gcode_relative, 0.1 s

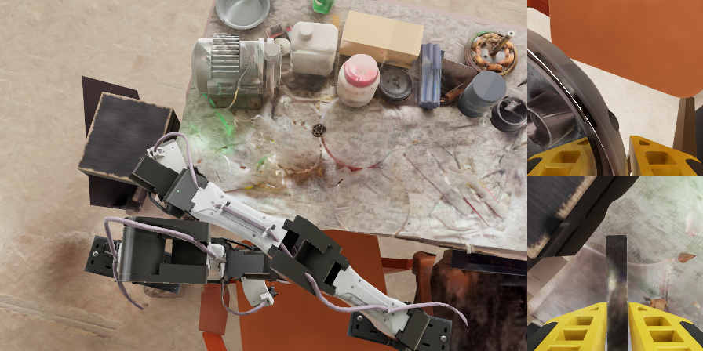R 197 240 27, 30 23 -92, 63 -78 1, 13. L 77 23 -73, 21 -37 -91, -48 77 -42, 18. Camera -1 5 1114, 23 5 -97, 23 -97 0

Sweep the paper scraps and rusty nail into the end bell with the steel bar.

T1 G91 G1 X1.4 Y3.0 Z-9.4 A0.6 B-0.4 C-0.1 S0.0
T2 G91 G1 X0.0 Y-0.4 Z0.3 A0.0 B0.0 C0.0 S0.0
